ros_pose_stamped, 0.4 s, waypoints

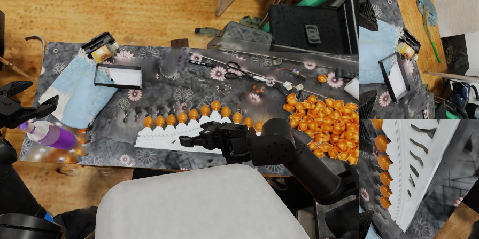R 320 -8 104, 22 55 -81, -57 75 35, 92. L 381 454 253, 76 -29 -58, -37 -93 -2, 92. Camera 159 12 903, 24 2 -97, 10 -99 0
right_pose: {position: {x: 0.3195, y: -0.0084, z: 0.1039}, orientation: {x: -0.259, y: 0.914, z: 0.246, w: 0.190}}
right_gripper: {position: 0.0924}
left_pose: {position: {x: 0.3811, y: 0.4544, z: 0.2531}, orientation: {x: 0.872, y: -0.171, z: 0.451, w: 0.077}}
left_gripper: {position: 0.0924}

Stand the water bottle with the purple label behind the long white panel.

right_pose: {position: {x: 0.3147, y: -0.0289, z: 0.1086}, orientation: {x: -0.249, y: 0.922, z: 0.232, w: 0.187}}
